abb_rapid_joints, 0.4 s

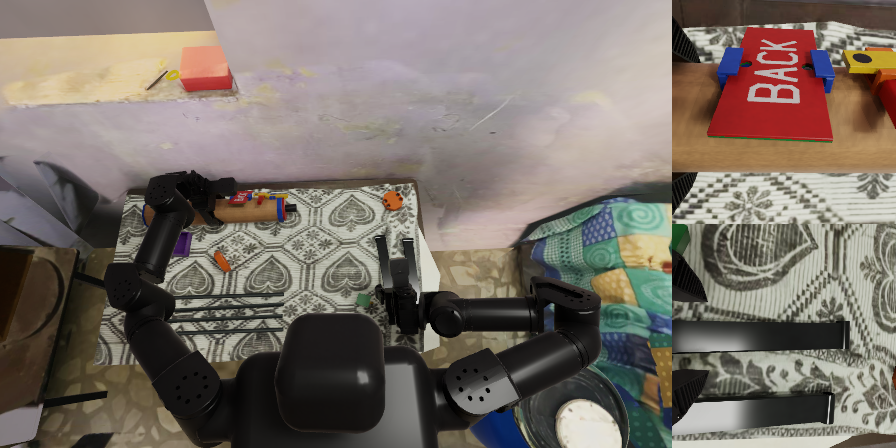R joints -75 -71 120 -148 -107 0 -69, 274 -183 48, 44 3 -90, 8 -100 0, 56. L joints -63 44 -64 -58 -11 9 -79, 553 358 33, 0 -16 -99, -100 -1 0, 78. Camera 72 -13 1153, 35 -1 -94, -4 -100 -1
T_ROB_R: MoveAbsJ [-75.3,-71.3,120.0,-148.2,-106.9,0.0,-69.2], vmax, fine, tool0;
T_ROB_R: g_MoveTo 55.8;
T_ROB_L: MoveAbsJ [-63.3,44.5,-63.8,-58.2,-10.6,9.0,-79.2], vmax, fine, tool0;
T_ROB_L: g_MoveTo 77.9;

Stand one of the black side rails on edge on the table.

T_ROB_R: MoveAbsJ [-74.3,-69.7,120.3,-145.4,-106.2,-0.9,-67.8], vmax, fine, tool0;
T_ROB_R: g_MoveTo 56.2;
T_ROB_L: MoveAbsJ [-63.1,46.2,-63.3,-63.1,-10.5,11.8,-79.5], vmax, fine, tool0;
T_ROB_L: g_MoveTo 61.6;
